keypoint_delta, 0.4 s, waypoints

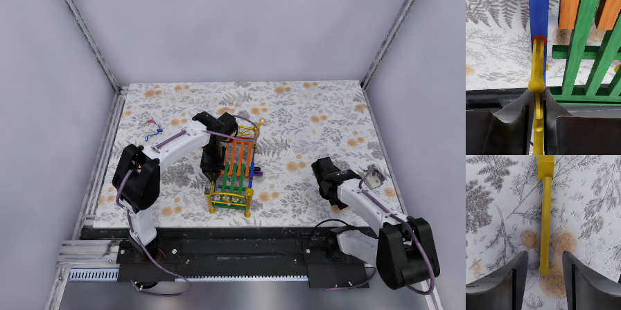R 381 893 354, 72 65 24, 30 2 -95, 32. L -81 847 407, 0 100 -3, 99 0 -12, 8. Camera 949, -2 86 51, 100 2 0

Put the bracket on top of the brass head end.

R500500500501500496499500504 L501500499516499498480499503
